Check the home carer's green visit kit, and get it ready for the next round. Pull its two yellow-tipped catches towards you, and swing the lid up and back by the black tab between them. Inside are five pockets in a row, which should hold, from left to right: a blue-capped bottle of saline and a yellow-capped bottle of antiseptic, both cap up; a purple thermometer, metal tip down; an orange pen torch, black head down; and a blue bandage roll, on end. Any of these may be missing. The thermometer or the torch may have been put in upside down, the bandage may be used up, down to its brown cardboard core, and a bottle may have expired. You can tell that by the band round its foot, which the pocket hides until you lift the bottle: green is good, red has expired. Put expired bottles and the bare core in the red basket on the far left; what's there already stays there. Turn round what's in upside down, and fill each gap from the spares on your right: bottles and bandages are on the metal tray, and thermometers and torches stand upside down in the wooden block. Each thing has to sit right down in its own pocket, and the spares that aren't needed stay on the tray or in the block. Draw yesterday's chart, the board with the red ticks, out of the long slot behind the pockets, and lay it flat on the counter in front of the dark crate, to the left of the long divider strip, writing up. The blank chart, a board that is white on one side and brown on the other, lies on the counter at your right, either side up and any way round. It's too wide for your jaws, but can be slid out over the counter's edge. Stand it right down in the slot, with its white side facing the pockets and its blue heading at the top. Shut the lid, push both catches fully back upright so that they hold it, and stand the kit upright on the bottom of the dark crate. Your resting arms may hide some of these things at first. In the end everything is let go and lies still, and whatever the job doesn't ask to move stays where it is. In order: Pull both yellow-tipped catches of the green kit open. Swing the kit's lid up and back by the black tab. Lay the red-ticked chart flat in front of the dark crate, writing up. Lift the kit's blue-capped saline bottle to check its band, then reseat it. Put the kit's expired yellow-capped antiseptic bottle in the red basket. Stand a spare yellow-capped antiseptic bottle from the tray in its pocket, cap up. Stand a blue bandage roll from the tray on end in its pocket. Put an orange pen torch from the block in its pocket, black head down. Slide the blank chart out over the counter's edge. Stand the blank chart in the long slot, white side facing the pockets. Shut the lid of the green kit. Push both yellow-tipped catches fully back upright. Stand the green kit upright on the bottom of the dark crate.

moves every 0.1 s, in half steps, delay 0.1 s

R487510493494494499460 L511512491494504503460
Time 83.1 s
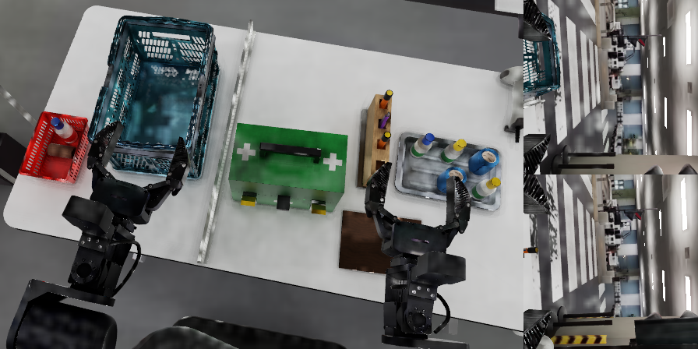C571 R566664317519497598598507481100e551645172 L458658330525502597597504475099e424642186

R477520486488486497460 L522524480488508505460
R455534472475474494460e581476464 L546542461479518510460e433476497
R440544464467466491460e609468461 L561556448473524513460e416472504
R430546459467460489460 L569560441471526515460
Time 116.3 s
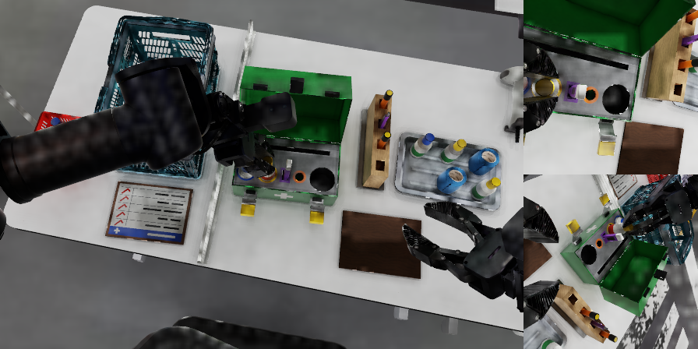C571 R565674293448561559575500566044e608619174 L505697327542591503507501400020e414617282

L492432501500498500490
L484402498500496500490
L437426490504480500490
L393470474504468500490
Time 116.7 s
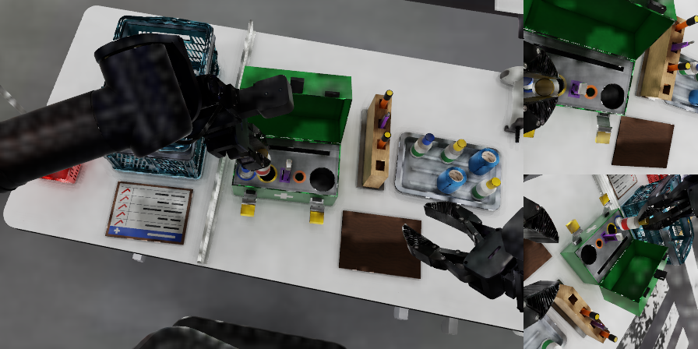C571 R565674293448561559575500566044e608619174 L501683326541591505511501401020e409613281

L363502457498462500490
L369500459500462498490
L366500471500458500490
L365502475500456500490
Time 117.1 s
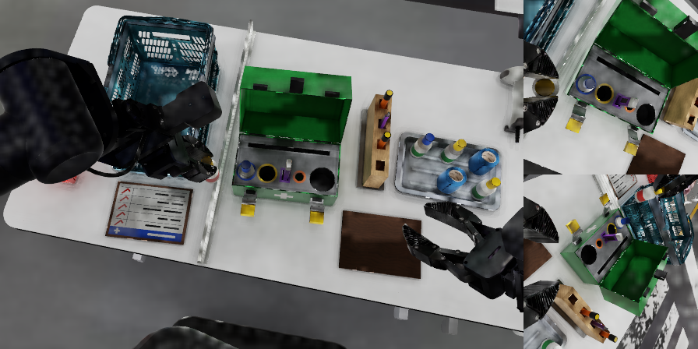C571 R565674293448561559575500566044e608619174 L474681319538591517538501407020e390614265

L362504488500454500490e418454406
L359506496500450500490e421426415
L354510508500446502490
L352514511498446502490
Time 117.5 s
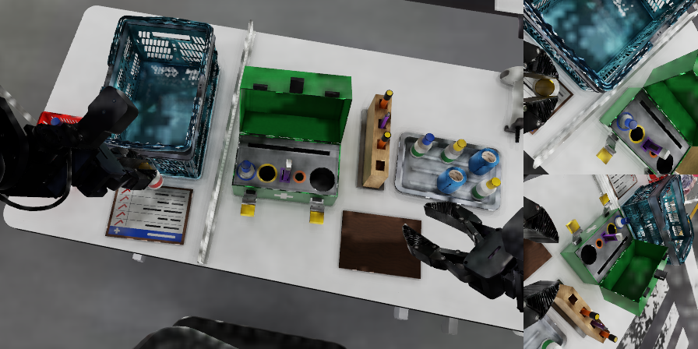C571 R565674293448561559575500566044e608619174 L446681317531590529567501426020e374603248

L351516513498446502490
L374518510496454502490
L394518504497464506490
L383522512497460506490e504450502
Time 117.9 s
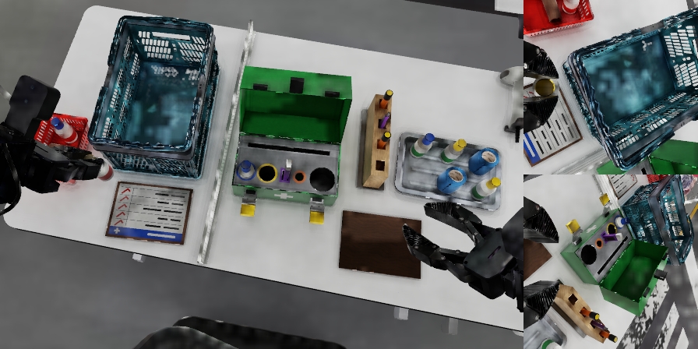C571 R565674293448561559575500566044e608619174 L422682321520590538588500453020e368575244

L374518527498450500490
L358516552500446504490
L365518560500448504490
L402512548500462502490
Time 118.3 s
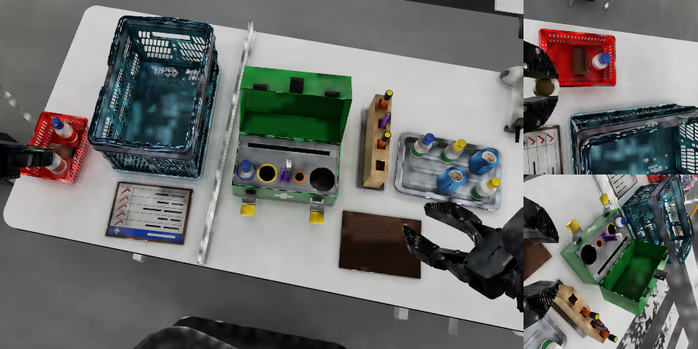C571 R565674293448561559575500566044e608619174 L397686328505591541599501486020e368571244

L431508533500474500490
L468504517502486500490
L486504505
L498504498
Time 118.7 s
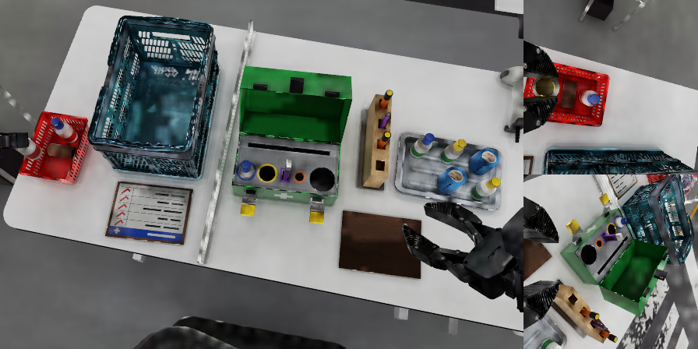C571 R565674293448561559575500566044e608619174 L385687334498591542600501503020e367578243

L498504496
L498504496
L498504496
L498504498
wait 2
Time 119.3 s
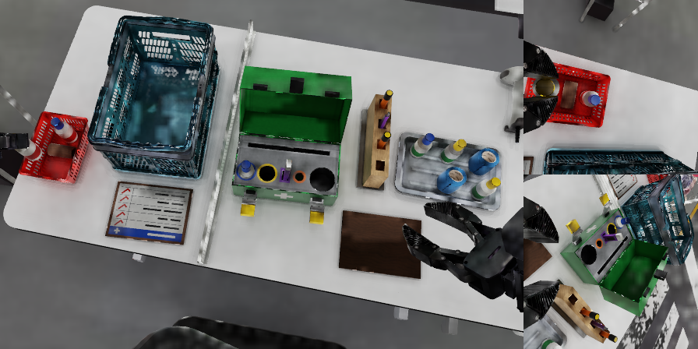C571 R565674293448561559575500566044e608619174 L385687334498591542600501503020e367579243

hold
hold
L506528503
L513558505
L516586500
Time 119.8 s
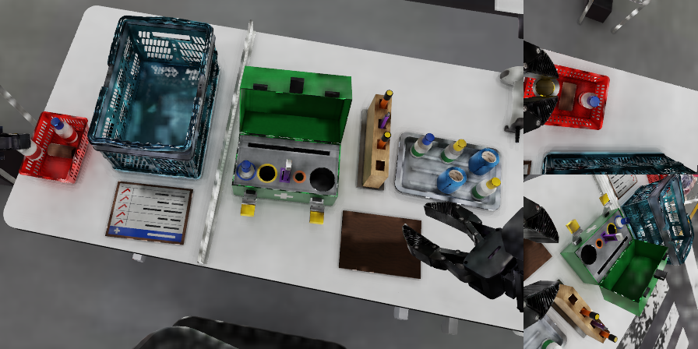C571 R565674293448561559575500566044e608619174 L385691334497591542600503502020e368585242

L509592505
L502574504
L504556498
L500530504
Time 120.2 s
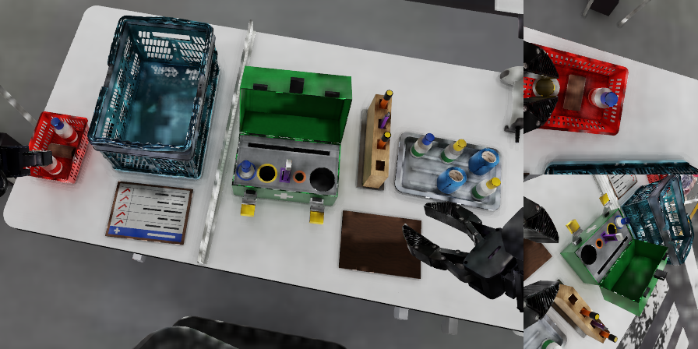C571 R565674293448561559575500566044e608619174 L386708334497591542600502503020e371604240

L502518502
L502506502
hold
hold
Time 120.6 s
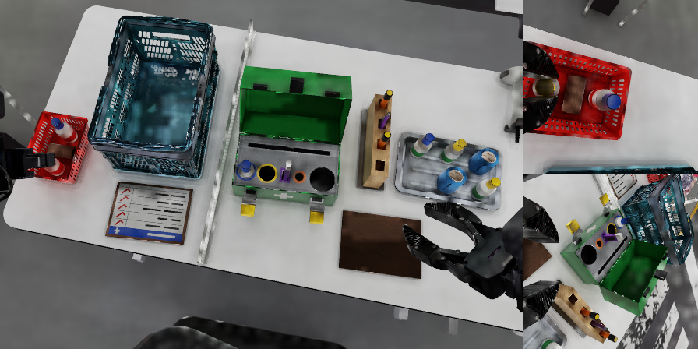C571 R565674293448561559575500566044e608619174 L386711334497591542600502503020e373607240

hold
L502500500500500498515
L502500500500500498515
L500500500500500500512
L500500500500500500505
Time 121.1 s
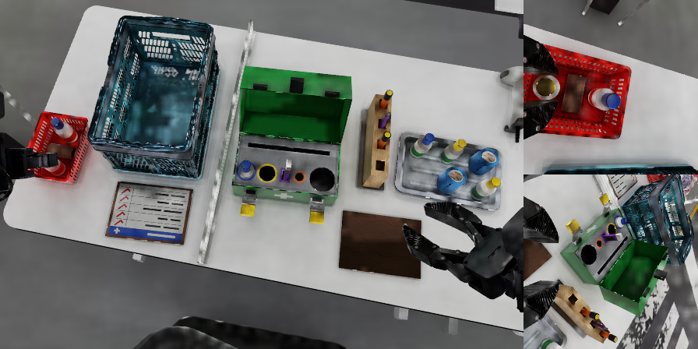C571 R565674293448561559575500566044e608619174 L386711334498591542600501503030e373607240

hold
hold
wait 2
L502476500
L502454500
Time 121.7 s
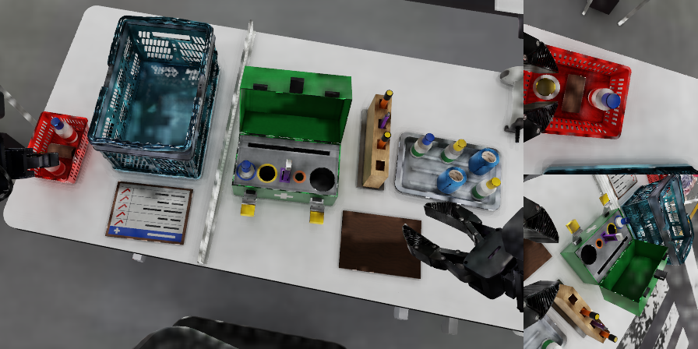C571 R565674293448561559575500566044e608619174 L387711334498591542600501503033e372606240

L504414500500504502500
L513388493498508502500
L556406472498528502500
L595442444494546503500
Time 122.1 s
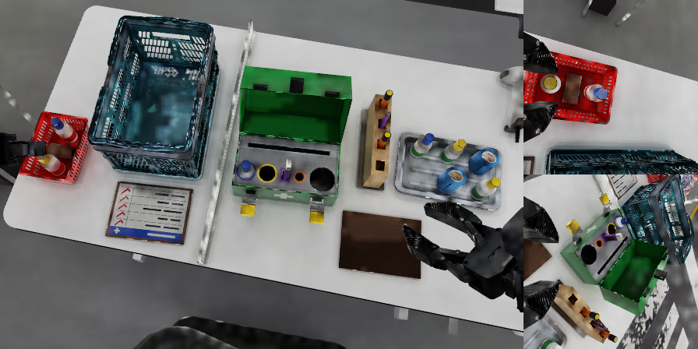C571 R565674293448561559575500566044e608619174 L389692334500591542600501498033e368590241

L621472426490554501500
L624476433492554501500e508450519
R523508512494508499500 L632480451496554500500e506502518
R547518526489516495500 L638482468498556500500
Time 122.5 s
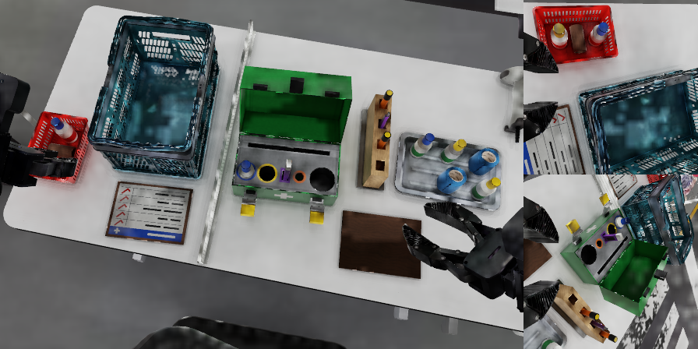C571 R565675293448562559576501565044e608620175 L413685322513593535593501462033e369571247

R587530550481532492500 L645486478500554498500
R613540565475544490500 L645492482500556500500
R628540576473546487500 L636494476500556498500
R624538578473546489500 L627490479502554496500
